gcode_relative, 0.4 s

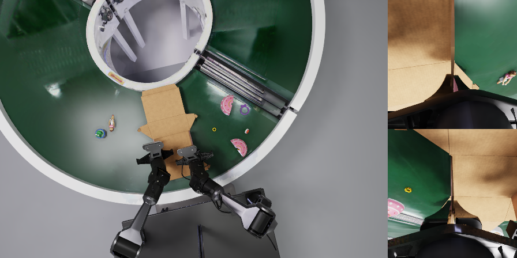R 337 -75 89, 50 -2 -87, 0 100 -2, 3. L 376 88 82, 56 14 -81, 1 98 18, 3. Camera 380 -85 1189, 4 -2 -100, -26 -97 1

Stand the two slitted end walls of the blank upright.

T1 G91 G1 X1.3 Y-12.3 Z-0.2 A0.3 B0.0 C2.7 S0.0
T2 G91 G1 X0.0 Y-0.2 Z0.2 A-0.1 B0.0 C-0.1 S0.0
